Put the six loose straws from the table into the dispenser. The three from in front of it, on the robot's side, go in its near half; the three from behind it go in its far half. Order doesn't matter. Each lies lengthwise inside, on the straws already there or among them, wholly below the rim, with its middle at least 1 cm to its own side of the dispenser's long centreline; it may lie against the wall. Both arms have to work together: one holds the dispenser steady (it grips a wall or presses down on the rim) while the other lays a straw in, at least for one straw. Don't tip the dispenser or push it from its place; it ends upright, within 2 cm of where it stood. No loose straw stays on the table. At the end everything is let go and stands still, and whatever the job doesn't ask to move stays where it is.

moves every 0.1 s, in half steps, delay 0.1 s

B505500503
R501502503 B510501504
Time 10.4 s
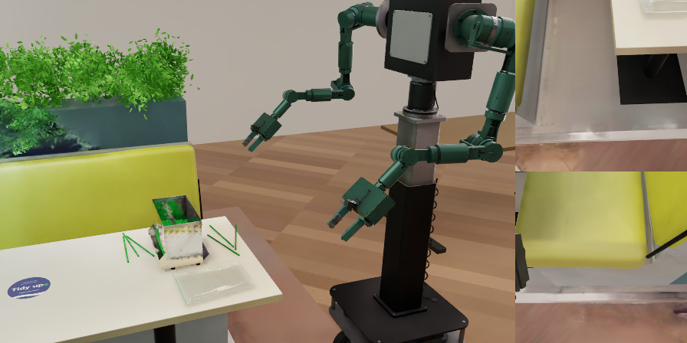C520 R488678818433570475466502594080e604624863 L561675601431568476467499594080e680624639 E500547

B514502505
B518503505
B519503506
B519503506
B520503506
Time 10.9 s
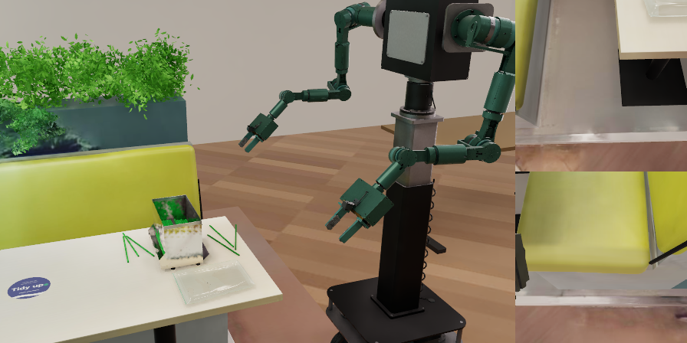C520 R484678814434570474465502594080e599624861 L559675598431568475466499594080e678624638 E500547

B520503506
B520504506
B519504506
B519504506
B519504506
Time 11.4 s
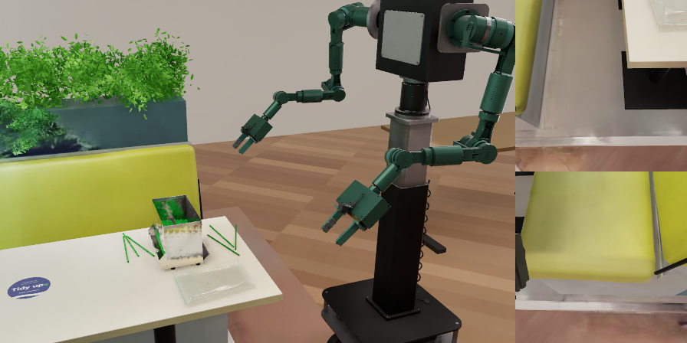C520 R477678809434570473464502593080e592624857 L555675594431568474464499593080e674624636 E500547

B519503506
B520503506
B520503506
B520504506
B519504506
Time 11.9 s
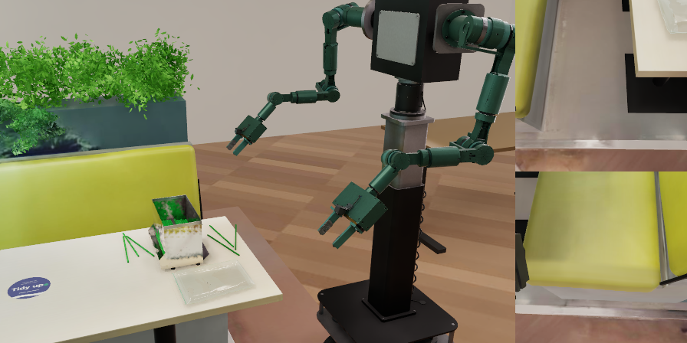C520 R471678803434570472462502593080e585624853 L552675590432568473463499593080e670624633 E500547

B519504506
B519503507
B519503506
B520503506
B520504506
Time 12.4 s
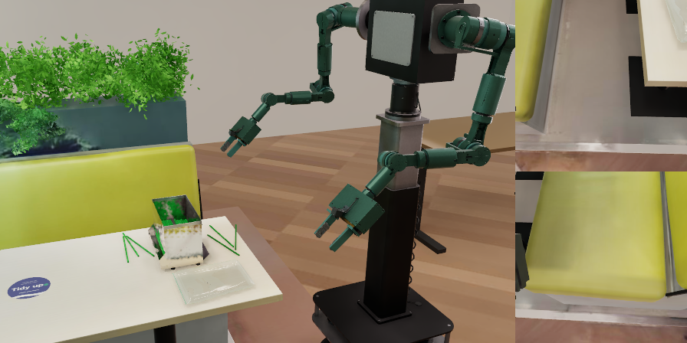C520 R465678797435570471461502592080e578624849 L550675585432568472461499592080e667624630 E500547

B520504506
B519504506
B519503506
B519503506
B519503507
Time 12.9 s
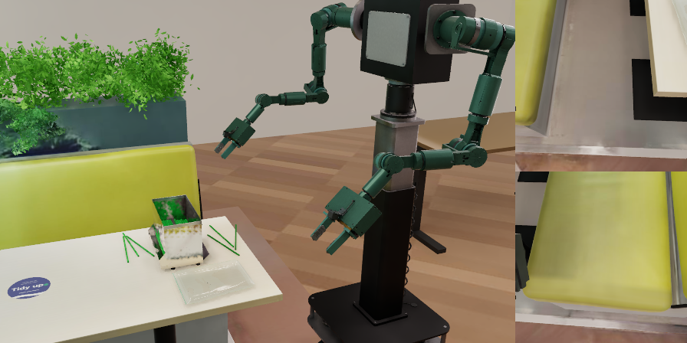C520 R459678792435570470460502591080e571624845 L547675581433568471460499592080e663624628 E500547

B520503507
B520504506
B520504506
B519504506
B519503506
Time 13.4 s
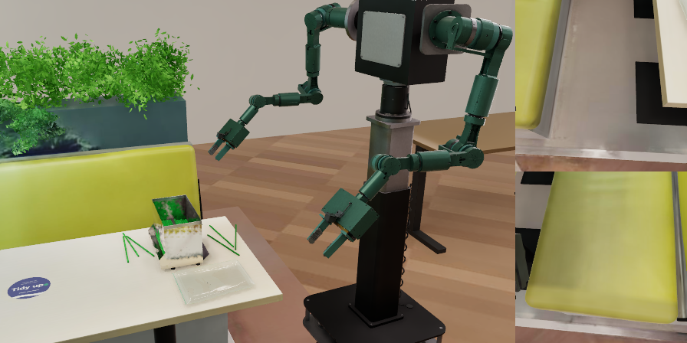C520 R453678786436570469458502591080e565624841 L544675576433568470458499591080e660624625 E500547

B519503506
B519503506
B520503506
B520504506
B520504506
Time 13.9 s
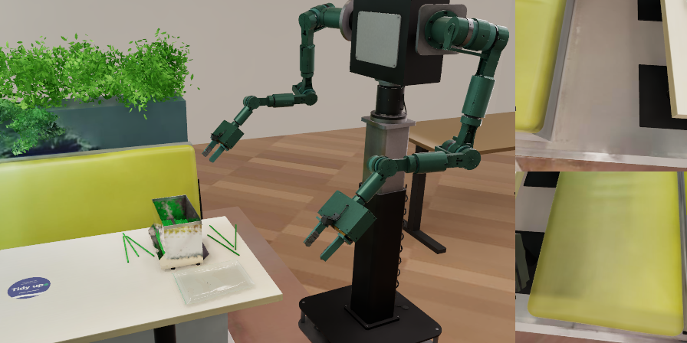C520 R447678780436570468457502590080e558624837 L541675572434568469457499590080e657624622 E500547

B520504506
B519503506
B519503506
B519503506
B519503506
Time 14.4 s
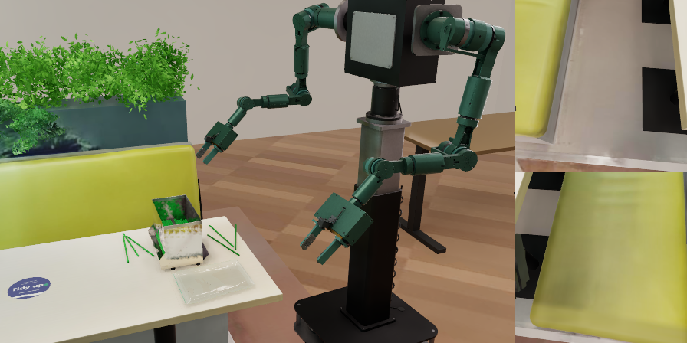C520 R441678774437570467455502590080e551624832 L539675567434568468456499590080e653624620 E500547

B520504506
B520504506
B520504506
B520503506
B519503507
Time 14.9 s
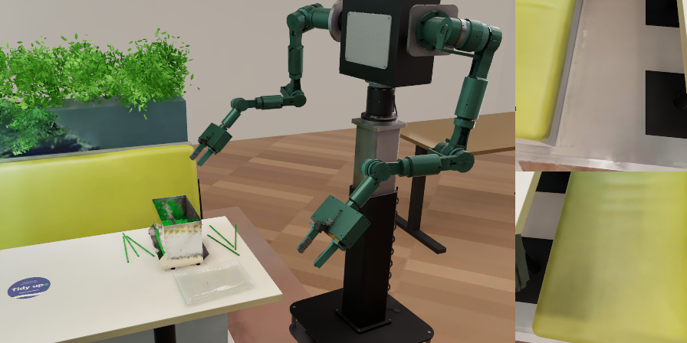C520 R436678768437570466454502589080e545624828 L536675562435568467454499589080e650624617 E500547

B519503507
B519503506
B519503506
B520503506
B520503506
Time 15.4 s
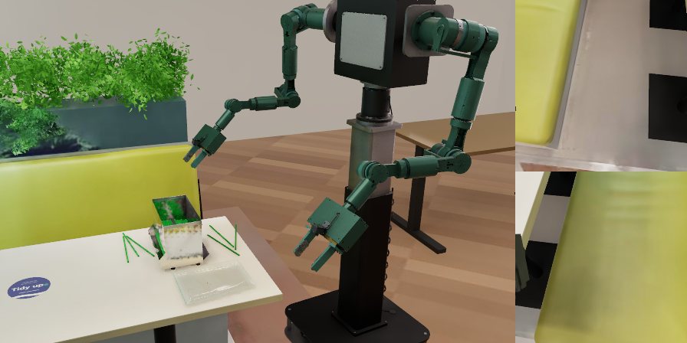C520 R430678761438570465453502588080e538624823 L534675558435568466453499588080e646624614 E500547

B520504506
B519504506
B519504506
B519503506
B519503506
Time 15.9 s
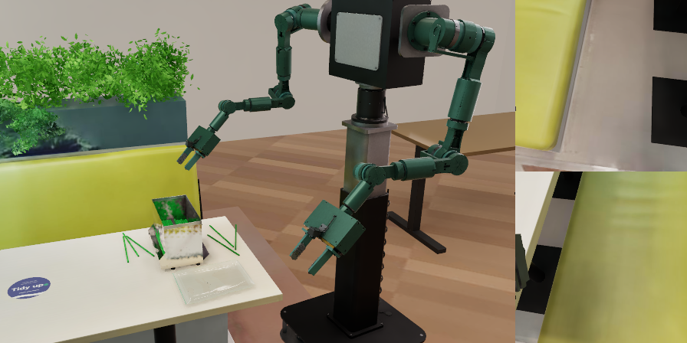C520 R424678755438570464451502587080e531624819 L531675553436568465452499588080e643624611 E500547

B520503506
B520503506
B520503506
B520503506
B519503506
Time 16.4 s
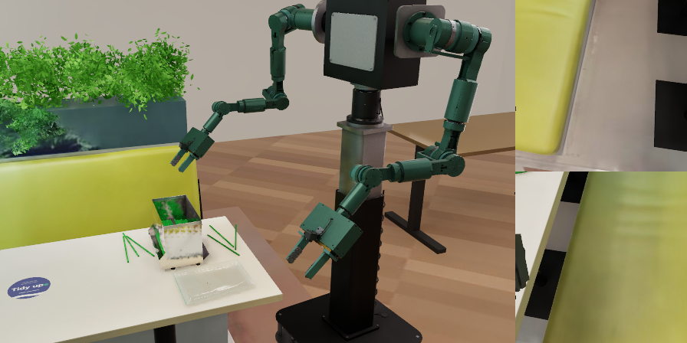C520 R419678749439570463450502587080e525624814 L529675549436568464450499587080e640624608 E500547

B519504506
B519504506
B519504506
B520503506
B520503506
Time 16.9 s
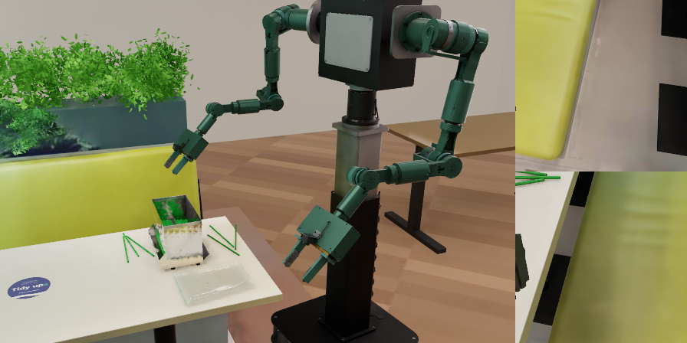C520 R414678742439570463449502586080e519624809 L527675544437568463449499586080e637624605 E500547

B520503506
B520503506
B519503506
B519503507
B519503507
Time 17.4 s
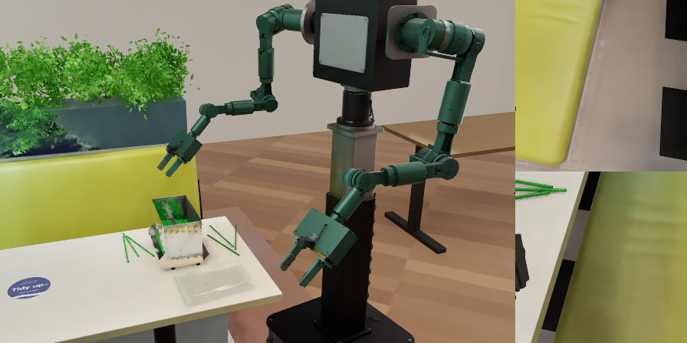C520 R408678736440570462447502585080e512624804 L524675539437568462448499585080e633624602 E500547

B520503506
B520503506
B520503506
B520504506
B519504506
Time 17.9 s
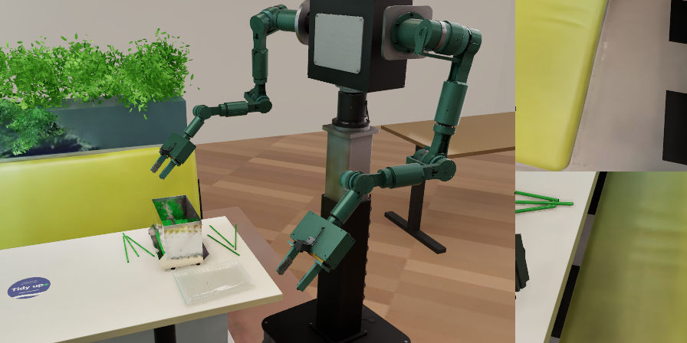C520 R403678729441570461446502584080e506624799 L522675534438568461446499584080e630624599 E500547

B519504506
B514502504
B510501503
B505501502
hold
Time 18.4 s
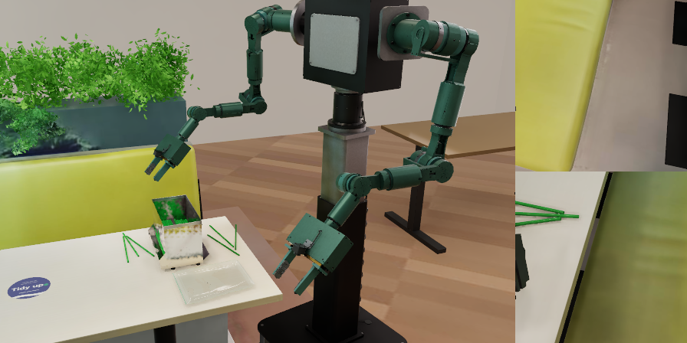C520 R399678724441570460445502584080e501624795 L521675530438568460445499584080e628624596 E500547

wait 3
L498502503e497500501
L489508510501504498500e493500500
L477516521504508498500e481500500
L463522531506512499500e473500501
L453526543507516497500e464500500
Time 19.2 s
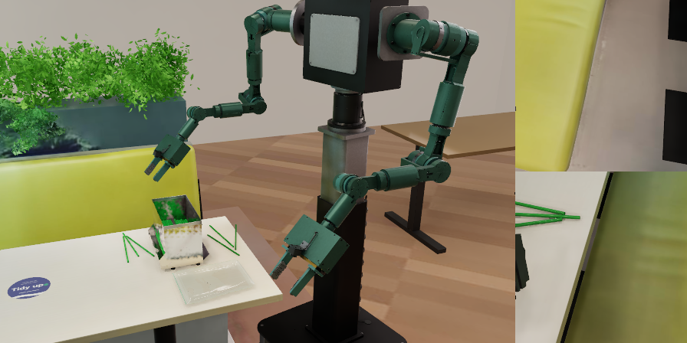C520 R399678723441570460445502583080e501624795 L518678533438570464449499586080e625624596 E500547

L442528553507520497500e457498501
L433528564508524498500e448496502
L424526572509526501500e443494503
L419522581509528501500e437492502
L413518589508530503500e432488501
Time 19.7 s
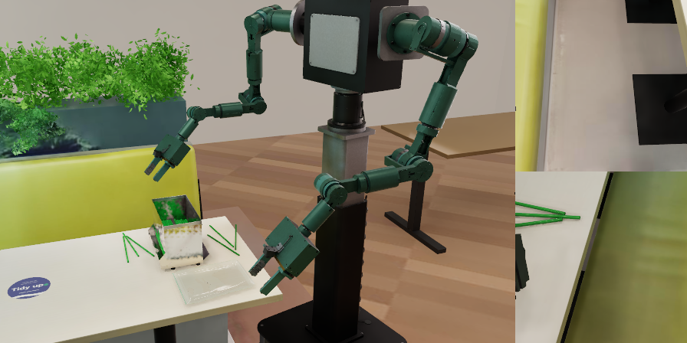C520 R399678723441570460445502583080e501624795 L501686550434573483469494595080e612623596 E500547

L408510598508532505500e430484502
L406502604510534507500e425480501
L407492607509534508500e422476502
L408480609507534512500e423472505
L411472611506534513500e425468506
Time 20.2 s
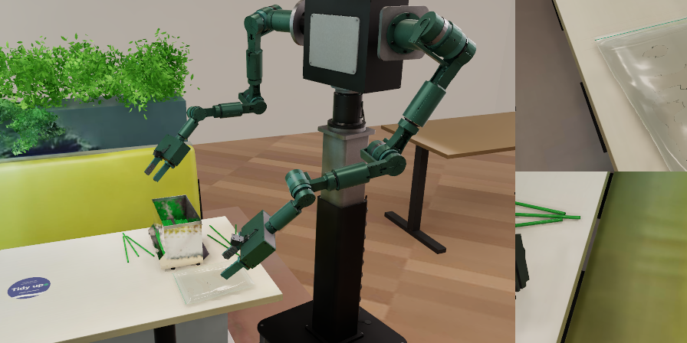C520 R399678723441570460445502583080e501624795 L477688577429569510501486599080e593618597 E500547

L414466611506532513500e425464506
L419458610505530515500e427460505
L424452606504530517500e432458506
L430448600502528516500e434454507
L437444593502524516500e438454507
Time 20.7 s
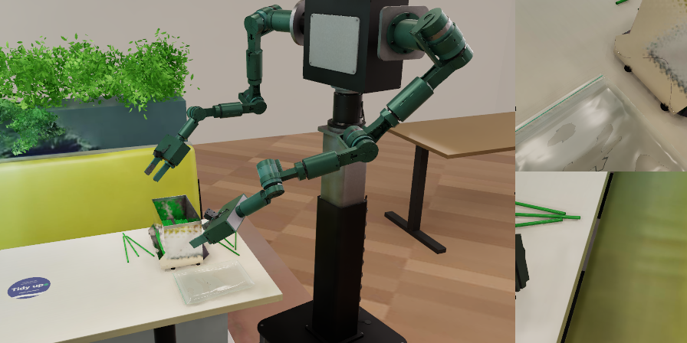C520 R399678723441570460445502583080e501624795 L457679606427559534532486593080e575608599 E500547

L445444588499522516500e444454509
L452446581499520516500e450454508
L459448571500518514500e452454507
L464450563498516513500e457456508
L468452556497514512500e466462509
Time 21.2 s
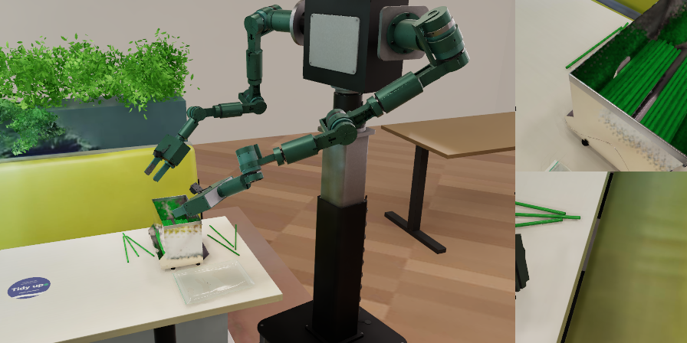C520 R399678723441570460445502583080e501624795 L444665627428549548552493585080e561597601 E500547

L475460546498510511500e471466508
L480466537499508509500e477470506
L486474529498506506500e482476505
L490480520499504504500e488482504
L495490511e493490503
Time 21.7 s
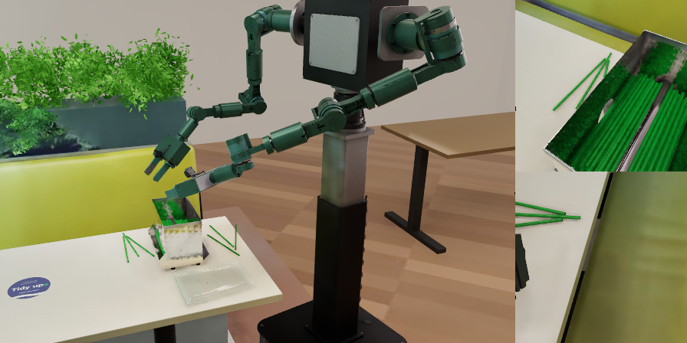C520 R399678723441570460445502583080e501624795 L438656638428544554559499581080e554589602 E500547

L498496503e497496501
hold
hold
hold
hold
R512504500506490499460 L500508500499502502460
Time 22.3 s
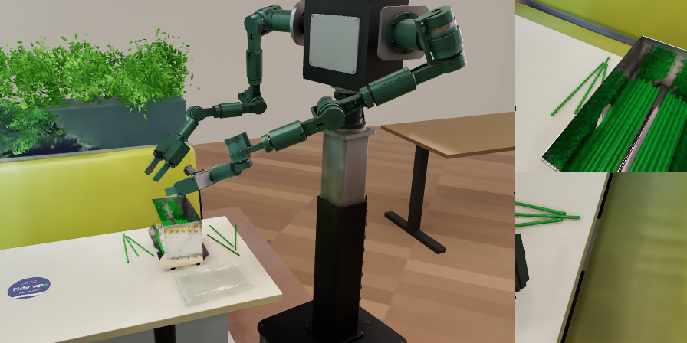C520 R399678723441570460445502583080e500624795 L438655639428544554560499580080e553588602 E500547

R523508498514478497460 L498514499497502501460
R520510499514480497460e475500527 L500516500497502501460e480482490
R523506498511480498463 L496510499499500502460
R527508496514476497474 L496514499502500501460
R523508498511480498486 L498516499501500498470
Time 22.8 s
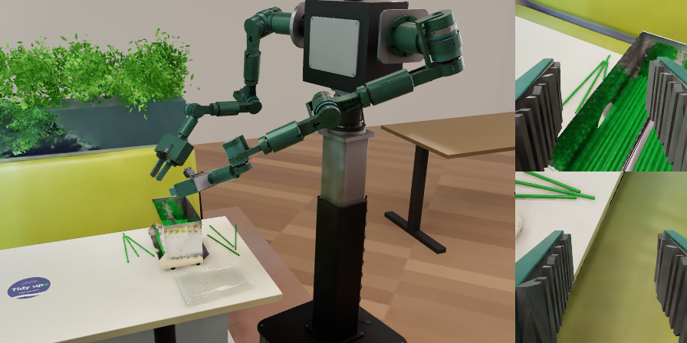C520 R404679723450576458432495573032e495625801 L437658639428544554561501580031e551587601 E500547

R521508497511480498495 L498516499500500500481
R525508497514476497500 L498516499500500500493
R522510500513480499500 L500516500
R520506499513480499500 L500514500
R527506496514476497500 L498518499
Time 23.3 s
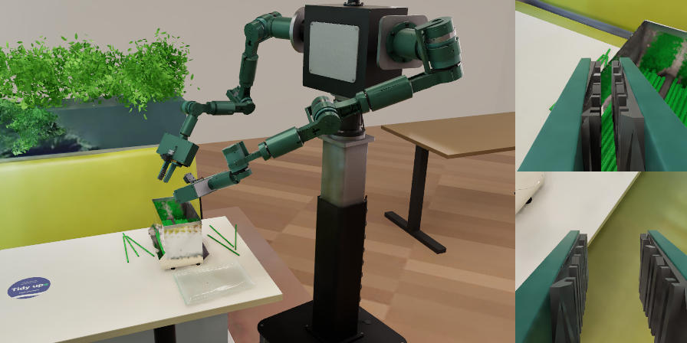C520 R411682722460582459419489557023e488627806 L438662639428544554561500580006e551591601 E500547

R521506497511480498500 L498516499
R521508497511480498500 L500516500
R525508497514476497500 L498518499
R521508497512480496500 L498516499
R521508497511480498500 L500516500
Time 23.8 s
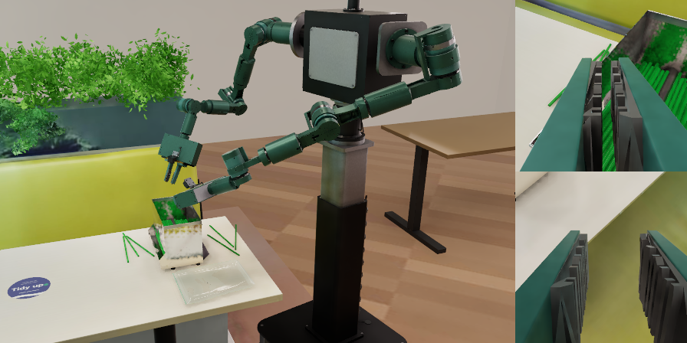C520 R417683722470587461409486538022e479629808 L437666639428544554561500580005e550595601 E500547

R524506496514476497500 L500516500
R520508499513480499500 L498516499
R519506496513480499500 L498516499
R525508497514476497500 L498518499
R521504497511480498500 L500516500
